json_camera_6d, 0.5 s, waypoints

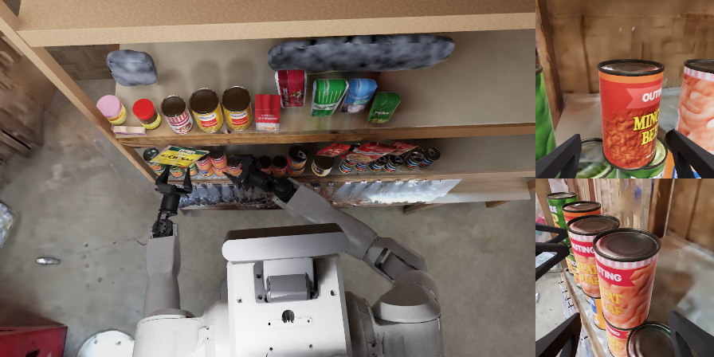R -126 -45 1288, -85 -41 33, 50 -82 27, 68. L -307 -33 1291, 17 -96 22, 98 17 -5, 68. Camera 1346, 0 -30 -95
{"right": {"position": [-0.126, -0.045, 1.288], "rotation": [-0.161, -0.396, -0.904, 0.498, -0.824, 0.272], "gripper": 0.068}, "left": {"position": [-0.307, -0.033, 1.291], "rotation": [-0.013, -0.230, -0.973, 0.985, 0.167, -0.053], "gripper": 0.068}}

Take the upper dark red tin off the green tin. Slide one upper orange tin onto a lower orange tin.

{"right": {"position": [-0.168, -0.068, 1.297], "rotation": [-0.153, -0.384, -0.910, 0.475, -0.836, 0.273], "gripper": 0.067}, "left": {"position": [-0.300, -0.069, 1.296], "rotation": [-0.011, -0.231, -0.973, 0.985, 0.164, -0.050], "gripper": 0.045}}
